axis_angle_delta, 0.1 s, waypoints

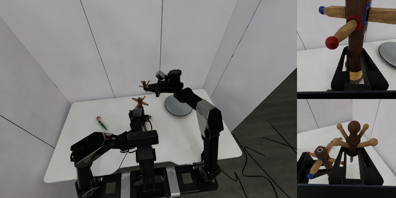R 405 -37 313, 30 94 -15, 95 -32 -7, 22. L 341 8 207, 99 -17 -1, -17 -99 2, 21. Camera -122 -13 809, 66 -4 -75, -10 -99 -3

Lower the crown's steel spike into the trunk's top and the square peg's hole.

right position: -1.9 1.3 1.8; rotation: 0.52 -0.47 0.71 4.9; gripper: 0.0
left position: 0.0 -0.1 -0.3; rotation: 0.64 0.49 -0.59 0.9; gripper: 0.0
